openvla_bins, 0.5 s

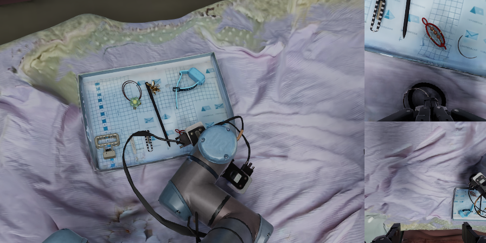R 366 38 997, -12 -11 99, -98 18 -10, 88. L 57 129 1409, -4 28 96, 89 -42 16, 3. Camera 1396, 0 -37 -93

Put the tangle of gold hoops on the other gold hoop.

128 128 128 128 128 128 255 131 115 112 128 128 128 1
